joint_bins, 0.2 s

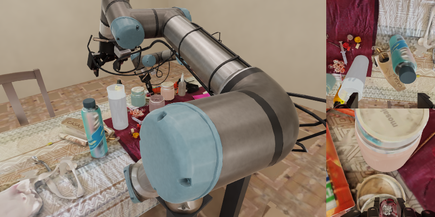R joints 91 -40 59 -97 -106 -52, 737 -177 42, -20 -28 -94, -82 57 1, 29. L joints 73 -127 112 -103 -83 -17, 371 314 425, 47 -1 -88, -3 100 -2, 87. Camera -324 626 688, 66 -56 -50, -65 -76 0

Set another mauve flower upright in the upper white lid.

128 128 128 128 128 128 12 128 128 128 128 128 128 255
